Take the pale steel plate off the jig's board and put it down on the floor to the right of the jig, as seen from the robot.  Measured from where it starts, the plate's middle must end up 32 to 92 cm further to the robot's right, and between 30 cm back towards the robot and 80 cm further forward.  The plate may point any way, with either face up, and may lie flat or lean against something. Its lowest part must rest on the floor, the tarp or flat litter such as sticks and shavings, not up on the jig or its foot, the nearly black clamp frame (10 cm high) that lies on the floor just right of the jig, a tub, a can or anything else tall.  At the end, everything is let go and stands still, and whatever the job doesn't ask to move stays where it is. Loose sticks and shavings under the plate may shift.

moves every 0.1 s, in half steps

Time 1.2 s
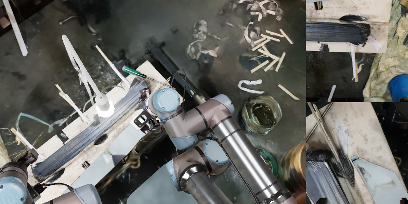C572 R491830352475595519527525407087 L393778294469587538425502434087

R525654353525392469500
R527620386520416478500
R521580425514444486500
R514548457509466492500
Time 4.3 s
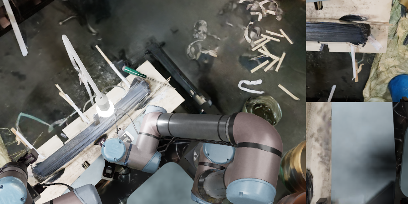C572 R460861314489599511572515432087 L393778294469587538425502434087

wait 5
R500502503
hold
R498504503
R496504505
R496506505
R496506505
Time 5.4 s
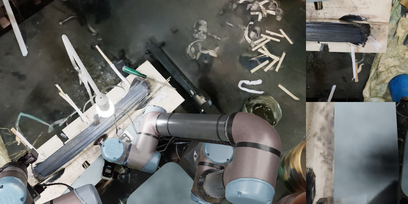C572 R459862315489599511572516433087 L393778294469587538425502434087

R498506503
R499508502
R499508502
R500510500
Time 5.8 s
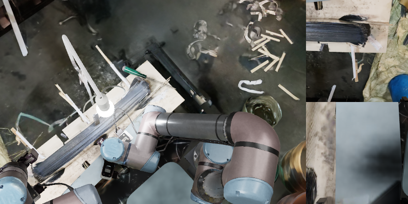C572 R458862315489599511572516433087 L393778294469587538425502434087

R502510501
R503510500
R503508500
R503506500
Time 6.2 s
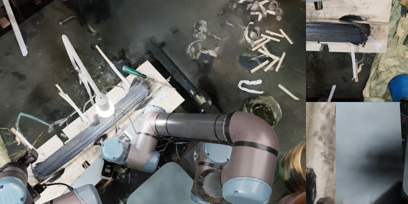C572 R458863315489599511572516433087 L393778294469587538425502434087

R503504500
R503504500
R503504500
hold
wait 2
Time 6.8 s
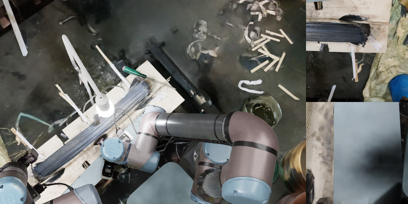C572 R459863315489599511572515432087 L393778294469587538425502434087

hold
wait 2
R500498500500502500460
R500498500500502500460
R501498498500502500460
